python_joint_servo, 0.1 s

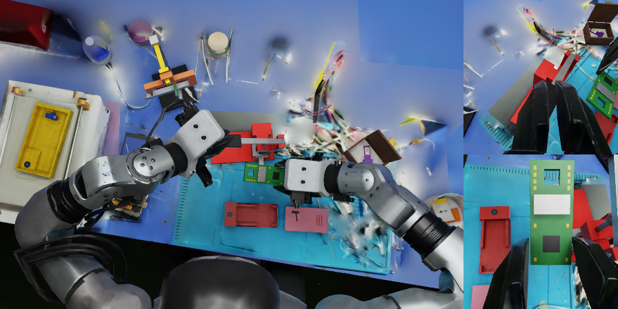R joints -54 -82 55 -24 48 12 42, 225 -82 135, 7 73 -68, 100 -6 4, 33. L joints -65 62 -31 -28 -100 59 16, 281 18 203, 43 -69 -58, -81 -58 8, 7. Camera 159 8 873, 14 0 -99, 4 -100 1
right.servo_j([-0.948, -1.437, 0.967, -0.421, 0.832, 0.202, 0.732])
right.gripper.move(0.033)
left.servo_j([-1.136, 1.082, -0.540, -0.481, -1.739, 1.024, 0.282])
left.gripper.move(0.007)

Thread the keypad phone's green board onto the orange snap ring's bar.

right.servo_j([-0.738, -1.487, 0.841, -0.503, 0.930, 0.089, 0.565])
right.gripper.move(0.018)
left.servo_j([-0.954, 1.119, -0.415, -0.549, -1.710, 0.843, 0.259])
left.gripper.move(0.028)
